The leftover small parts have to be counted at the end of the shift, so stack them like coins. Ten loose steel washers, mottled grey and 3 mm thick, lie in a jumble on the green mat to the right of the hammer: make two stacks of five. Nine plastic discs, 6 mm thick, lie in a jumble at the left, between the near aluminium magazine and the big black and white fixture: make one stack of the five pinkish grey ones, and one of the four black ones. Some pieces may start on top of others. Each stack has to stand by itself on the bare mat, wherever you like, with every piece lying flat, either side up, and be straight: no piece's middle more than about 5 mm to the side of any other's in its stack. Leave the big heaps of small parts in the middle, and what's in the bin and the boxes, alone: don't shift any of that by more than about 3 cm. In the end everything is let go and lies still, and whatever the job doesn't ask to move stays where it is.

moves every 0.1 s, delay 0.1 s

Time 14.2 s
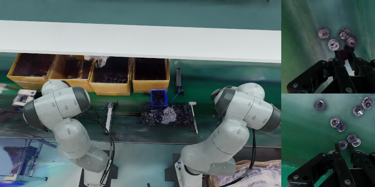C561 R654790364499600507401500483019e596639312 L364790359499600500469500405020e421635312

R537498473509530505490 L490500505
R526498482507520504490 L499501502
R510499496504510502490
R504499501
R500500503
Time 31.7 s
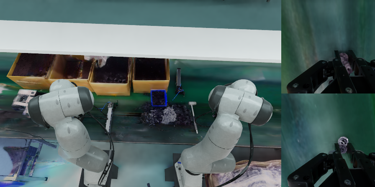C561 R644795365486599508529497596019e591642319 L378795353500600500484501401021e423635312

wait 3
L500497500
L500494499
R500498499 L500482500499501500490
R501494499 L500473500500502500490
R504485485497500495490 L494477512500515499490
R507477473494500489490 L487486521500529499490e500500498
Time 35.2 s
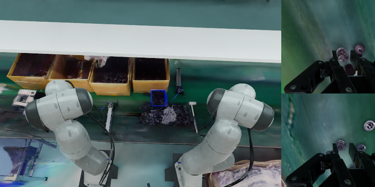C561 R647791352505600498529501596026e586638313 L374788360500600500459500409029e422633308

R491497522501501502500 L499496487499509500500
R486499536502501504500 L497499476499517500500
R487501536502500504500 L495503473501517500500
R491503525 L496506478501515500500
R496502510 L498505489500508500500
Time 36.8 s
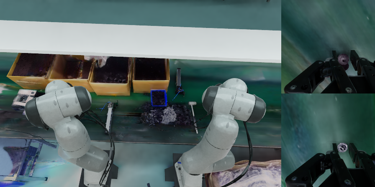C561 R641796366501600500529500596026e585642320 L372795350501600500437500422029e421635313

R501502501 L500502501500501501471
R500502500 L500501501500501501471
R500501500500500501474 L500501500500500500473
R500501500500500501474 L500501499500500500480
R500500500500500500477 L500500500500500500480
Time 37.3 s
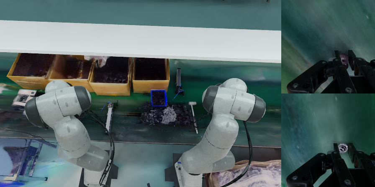C561 R641796366500600500529500596018e585642320 L372795350500600500436500423020e421635313

R500500500500500500481 L500500500500500500480
R501500500500500500481
R500500500500500500481
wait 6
R500496500
R500493500 L501501500
R506483484 L501497500
R511475468 L501494500
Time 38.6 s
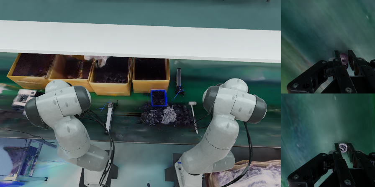C561 R642793365501600500529500596018e586640317 L372795350500600500436500423020e420634311

R514482459 L501481500
R513493462 L500472500
R508502480 L503474504495507495490
R502501495 L503479507489514491490e491496481
R498499504 L501486515484520486490e531511542
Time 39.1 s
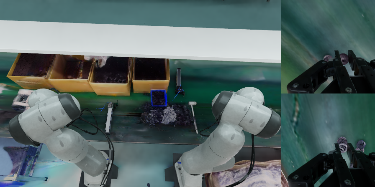C561 R648789351500600500529500596018e589635307 L373786351506600494429500429020e418633304

L501494524483523483490
L506504519486520484490e531528572
L501500515492513487490
L497492507499505493490
L499498498500501497490
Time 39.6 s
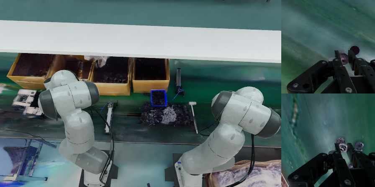C561 R647789351500600500529500596018e589635307 L373784359522593471413505452020e427640323

L502502500
hold
hold
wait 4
R500505500 L500504501
R500510500 L499509501
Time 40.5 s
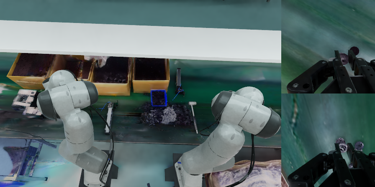C561 R647789351500600500529500596018e589636308 L374785359522593471412506452020e426640323

R501512500 L499511500
R502509501 L500509500
R501504501 L501504501
R501502500 L500502501
R500502500500500500514 L499502500500500500514
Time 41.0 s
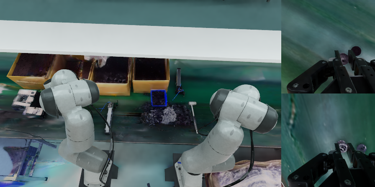C561 R648792351500600500529500596018e589637312 L374788359522593471412506452020e426642326

R500502501500500500508 L500502500500500500509
R501502500500500500508 L500501500500500500509
hold
R500497500 L499497501
R499493501 L498494502
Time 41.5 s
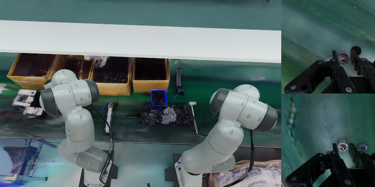C561 R648793351500600500529500596026e588638312 L374788359522593471412506452029e426641324

R503492510499500495500 L497492500502502501500
R507493518497500491500 L498493497504504501500
R508499524496500489500 L493497489515516506500
R509504523495501489500 L486500483524527511500
R508503511497501494500 L492502480522523511500
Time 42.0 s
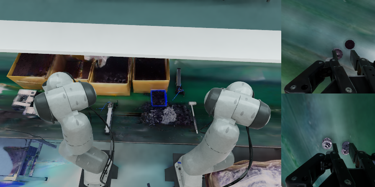C561 R651791360514599496529500596026e584639315 L369786357508599487403505475029e423637316

R503500502 L494503484516517508500
R501497497 L494501496506509505500
R501498498 L500501499501502502500
hold
hold
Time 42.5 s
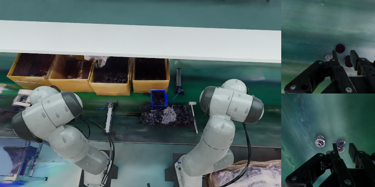C561 R652791361515599495529501596026e582641319 L368786354500600500401500490029e417632302

hold
hold
hold
hold
R501506500 L500508500
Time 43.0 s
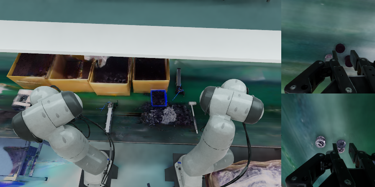C561 R652791361515599494529501596026e582641320 L368787353500600500401500490029e417632304

R502512500 L500516500
R503513501 L499519500
R503509501 L500516502
R501504502 L499510502
R501503501 L498510500
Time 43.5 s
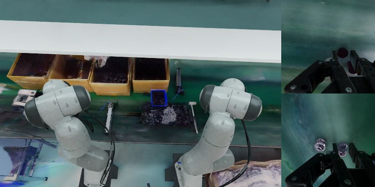C561 R652795360515599494529501596026e583643323 L368794353500600500401500490029e420636314

R501503501 L500507501
R500502501 L500504501
R501501501501500499474 L500501500501500500471
R501500501501500499474 L499501500501500500471
R500501501501500500477 L500501500500501500473
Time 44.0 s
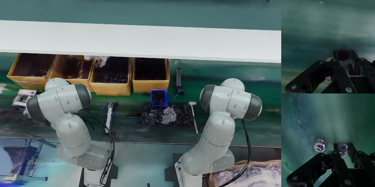C561 R653796360516599495529501596019e583644323 L368795353500600500401500490021e420637317

R499501500500500500481 L500501500500501500480
R499498500500500500481 L500497500500500500480
R498494500500500500481 L500494500500500500480
R512485494502500506490 L500482500
R526477488504500511490 L501473499
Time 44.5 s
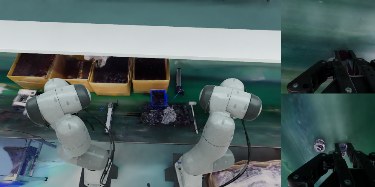C561 R653794360514599495529501596019e586643321 L367793354499600500400499491021e419635313

R538482483505500514490 L502475498
R533494485505499514490 L501485497
R514505496502499508490 L493494505
R504503502 L488499513
R497499505 L485504517
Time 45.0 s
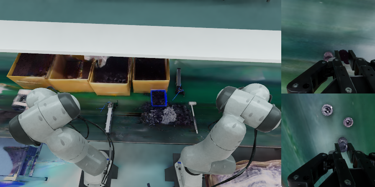C561 R665790354495600501529501596019e597641315 L365785356500600501400500490021e416632302

R499499501 L486506516
R503498498 L491503509
R501498499 L496500502
hold
hold
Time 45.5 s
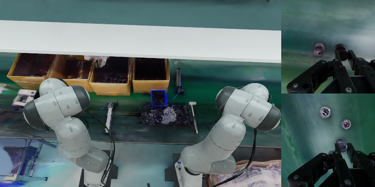C561 R665790354496600501529500596019e597641315 L361786360500600500400500490021e420635313

hold
hold
R501505500 L500505500
R502510500 L500510500
R502512500 L499511500
R502509501 L499508501
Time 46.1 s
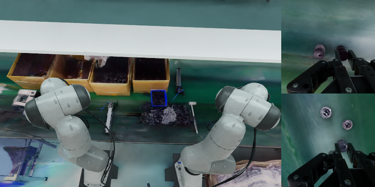C561 R665792353496600500529501596019e597642316 L361789360500600500400500491021e420636314

R501504502 L500503502
R501502502 L499502500
R501502501501500500514 L499501500500500500514
R500502501501500500508 L499502500500500500509
R500502500500500500508 L499501501500500500509
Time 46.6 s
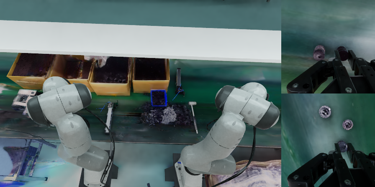C561 R666793354496600501529500596026e598643318 L361790360500600500400500491021e421637316

L500501501500499500508
R501498501 L500497501
R501493501 L500494500
R490492505500500499500 L499482509
R479493509500500498500 L498472517
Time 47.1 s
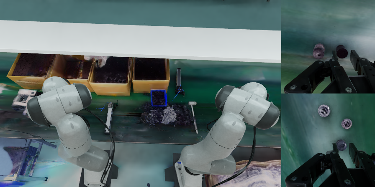C561 R665792355497600501529500596026e596642318 L361787361500600500400500490030e420635313

R473498512499500497500 L498464522500500499540
R476501511498500497500 L498462519499500500540
R488500505 L499477510499500500540
R497499500 L500493502499500500540
R502498496 L500503497499500500539
